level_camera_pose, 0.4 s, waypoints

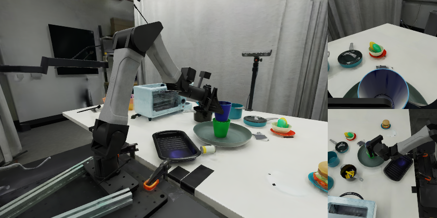R 235 197 685, 95 30 -2, -2 -1 -100, 65. Camera 327, -1 26 97, 100 3 0
R559549421595530498498499400065

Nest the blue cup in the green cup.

R559555422595531501501500400060
